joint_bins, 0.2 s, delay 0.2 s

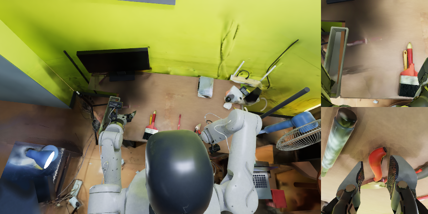R joints 14 -74 -81 -97 -127 -14 3, 335 -258 17, 15 0 -99, -38 92 -6, 33. L joints 89 -85 -92 -126 78 -7 -63, 458 233 284, 81 -14 -57, -16 -99 2, 121. Camera 79 26 1359, 34 0 -94, -4 -100 -1

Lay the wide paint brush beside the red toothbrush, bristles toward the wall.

145 129 127 112 129 126 126 70 128 128 128 128 128 128 128 255
